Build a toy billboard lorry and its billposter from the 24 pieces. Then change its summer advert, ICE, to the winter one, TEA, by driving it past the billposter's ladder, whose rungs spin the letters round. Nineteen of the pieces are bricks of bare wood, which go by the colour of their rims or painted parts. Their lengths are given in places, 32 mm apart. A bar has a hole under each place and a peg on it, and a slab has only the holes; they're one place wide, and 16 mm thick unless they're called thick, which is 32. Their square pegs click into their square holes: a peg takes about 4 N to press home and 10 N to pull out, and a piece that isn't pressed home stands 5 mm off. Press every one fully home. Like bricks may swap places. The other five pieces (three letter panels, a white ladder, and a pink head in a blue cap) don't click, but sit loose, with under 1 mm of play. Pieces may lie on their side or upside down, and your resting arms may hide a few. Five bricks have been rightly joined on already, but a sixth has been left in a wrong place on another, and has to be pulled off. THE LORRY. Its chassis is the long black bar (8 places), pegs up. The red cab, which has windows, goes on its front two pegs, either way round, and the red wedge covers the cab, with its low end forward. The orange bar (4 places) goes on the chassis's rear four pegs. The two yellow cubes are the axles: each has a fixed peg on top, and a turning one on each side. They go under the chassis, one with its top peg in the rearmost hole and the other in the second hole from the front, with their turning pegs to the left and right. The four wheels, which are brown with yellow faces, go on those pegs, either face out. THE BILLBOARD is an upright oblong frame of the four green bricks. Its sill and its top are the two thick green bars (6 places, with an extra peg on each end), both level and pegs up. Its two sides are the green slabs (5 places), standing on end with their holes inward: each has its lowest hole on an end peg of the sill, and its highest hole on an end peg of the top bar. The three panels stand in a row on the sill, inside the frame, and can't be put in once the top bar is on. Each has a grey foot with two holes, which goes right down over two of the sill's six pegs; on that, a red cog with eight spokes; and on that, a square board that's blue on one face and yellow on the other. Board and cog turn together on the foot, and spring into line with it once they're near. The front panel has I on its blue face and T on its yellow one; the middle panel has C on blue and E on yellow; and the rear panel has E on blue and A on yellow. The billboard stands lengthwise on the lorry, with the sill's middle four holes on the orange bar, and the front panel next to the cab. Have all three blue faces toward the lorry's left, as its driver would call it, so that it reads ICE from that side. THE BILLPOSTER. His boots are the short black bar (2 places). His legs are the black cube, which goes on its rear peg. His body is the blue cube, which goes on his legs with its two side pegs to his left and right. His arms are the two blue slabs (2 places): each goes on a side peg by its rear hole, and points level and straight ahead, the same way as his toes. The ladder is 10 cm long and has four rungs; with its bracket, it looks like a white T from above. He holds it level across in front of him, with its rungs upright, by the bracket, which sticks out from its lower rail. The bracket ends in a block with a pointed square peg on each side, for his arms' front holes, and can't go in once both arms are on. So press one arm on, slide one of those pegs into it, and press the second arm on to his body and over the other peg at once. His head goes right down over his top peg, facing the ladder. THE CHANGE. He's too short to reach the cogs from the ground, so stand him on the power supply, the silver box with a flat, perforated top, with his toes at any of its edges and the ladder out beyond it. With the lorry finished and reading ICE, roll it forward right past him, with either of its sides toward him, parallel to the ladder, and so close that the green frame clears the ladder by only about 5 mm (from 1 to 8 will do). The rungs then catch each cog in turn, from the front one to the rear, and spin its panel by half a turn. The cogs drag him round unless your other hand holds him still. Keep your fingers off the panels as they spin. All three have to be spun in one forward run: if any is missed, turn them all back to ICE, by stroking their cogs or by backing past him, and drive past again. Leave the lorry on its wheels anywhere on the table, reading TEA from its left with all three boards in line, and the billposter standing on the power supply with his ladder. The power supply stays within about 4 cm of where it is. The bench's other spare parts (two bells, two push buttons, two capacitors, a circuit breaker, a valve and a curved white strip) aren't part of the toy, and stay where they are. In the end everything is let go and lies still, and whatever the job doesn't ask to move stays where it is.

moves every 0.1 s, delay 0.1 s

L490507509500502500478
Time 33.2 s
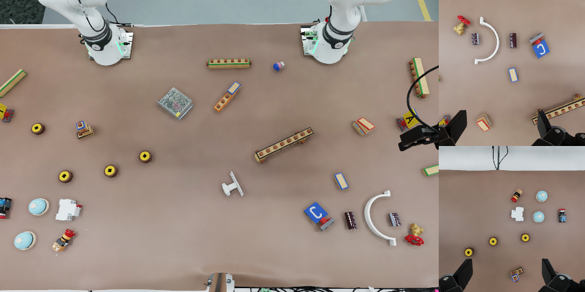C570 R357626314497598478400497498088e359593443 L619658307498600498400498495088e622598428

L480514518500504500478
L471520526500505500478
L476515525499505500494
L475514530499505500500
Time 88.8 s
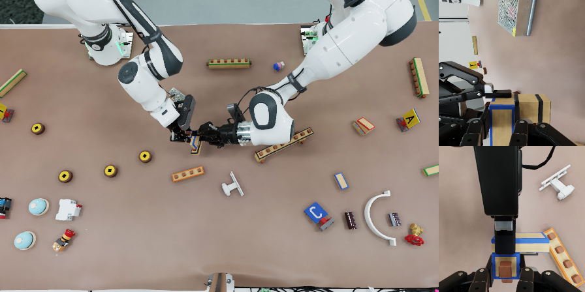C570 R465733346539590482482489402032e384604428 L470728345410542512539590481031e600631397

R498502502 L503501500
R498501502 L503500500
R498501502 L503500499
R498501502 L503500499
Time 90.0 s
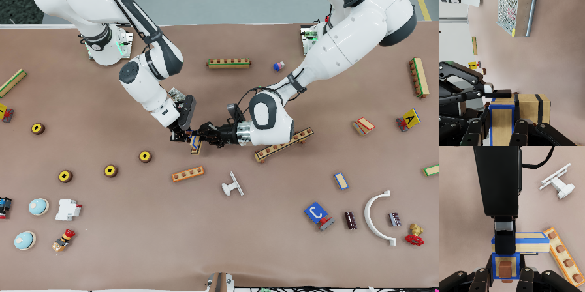C570 R465734346538591482481489402032e384604429 L470729346410542512540590481031e600631397

R498500501500499500516 L503499499
R498501501500499500516 L503499499
R499500501500499500512 L502499500
R499488500 L496495505
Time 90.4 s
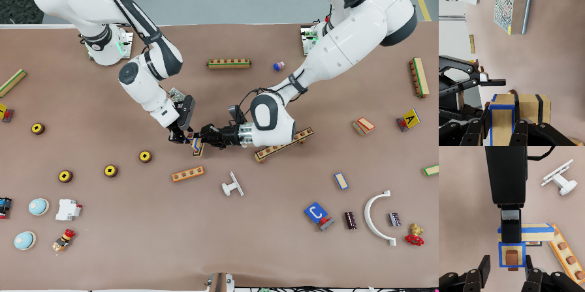C570 R464735347537591483481490402048e384604429 L472730343411544511541589481031e601631397

R497478502 L493494508
R493470504 L493494508
R490464506 L494496508
R488463506 L496498507
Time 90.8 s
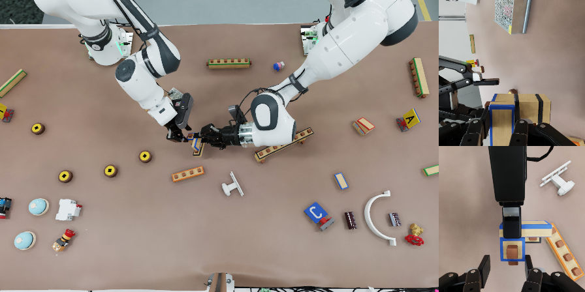C570 R462730348538591484482490402048e382602432 L471729344410543511540589480031e601630397

R488464506 L498500505
R492474504 L504501506494504499490
R497484502 L509501508486507497490
R501493499 L513500510479510496490
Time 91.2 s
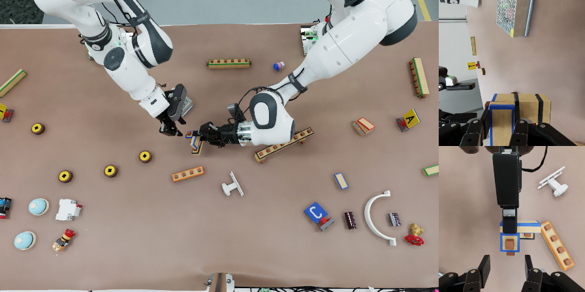C570 R458721350538591484482490402048e378597439 L471729346411543513540589479031e601630397

R504498498 L517500510475511494490
R505499496 L519501511474512493490
R506498495 L520501511473513493490
R506498495 L519502511473514493490
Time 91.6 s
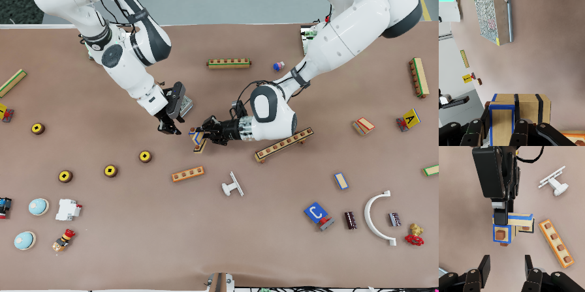C570 R458721351537591484482490402048e377597440 L474728349414550512540580456031e601625400

R506498495 L519502511474514493490
R506498495 L518502511474515493490
R505498495 L518502511474515493490
R504500495 L517501511475516493490
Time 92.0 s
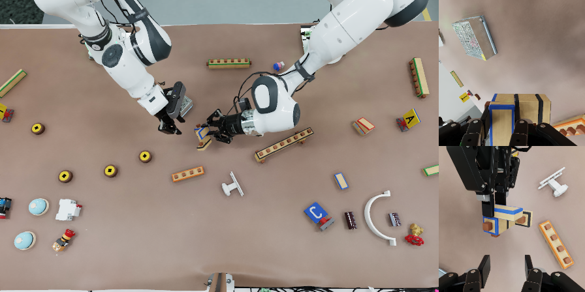C570 R458720350538591483483489402048e377597440 L480729353420559511536562431031e602619405

R503501496 L517501511475516493490
R502503498 L517500510475517493490
R502503498 L517500510475517493490
R501503499 L517500510476518493490
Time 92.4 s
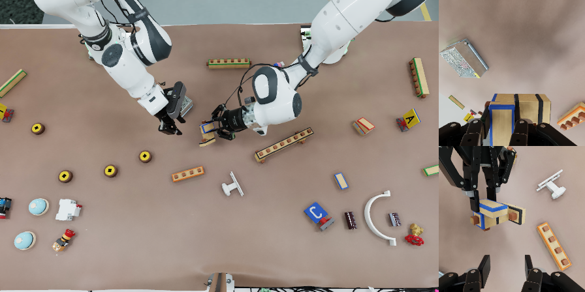C570 R459719350538591483482489402048e377597440 L483729356425565509529545416031e602615408

R501502499 L517500510477518493490
L517499510477519492490
L518499509477520492490
L518499509477520492490
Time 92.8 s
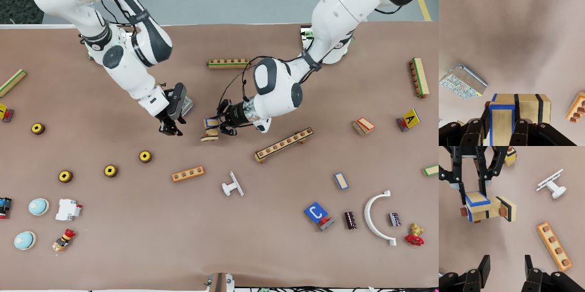C570 R459720349538591483482489402048e377597439 L488729360432573508513522403031e602611413

L518499508478520492490
L518499508478521492490
L518499508479521492490
L518498508479522492490
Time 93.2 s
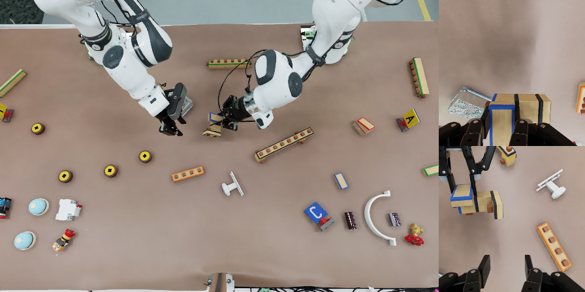C570 R459720349538591483482489402048e378597439 L492730363438578506497505400031e601607418

L517498507480522492490
L517498507480523492490
L517497507481523492490
L517497507481523492490
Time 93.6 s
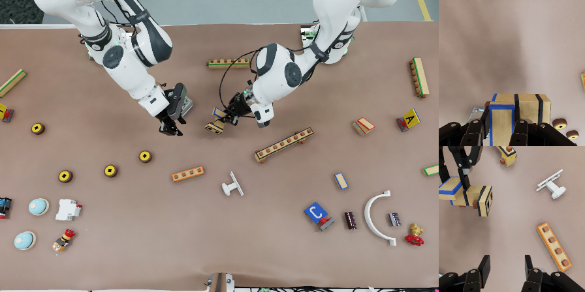C570 R459720349538591483482489402048e378597439 L497730367446584505475489404031e601604423

L517497507482524492490
L516497508482524492490
L516496508483525492490
L516496508484525492490
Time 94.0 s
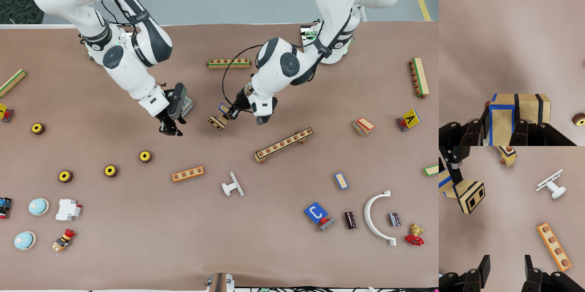C570 R459720349538591483482489402048e378597439 L502731370454589502453478414031e601601428

L516496507485525492490
L516496508486526492490
L516495508486526492490
L516495509487527491490
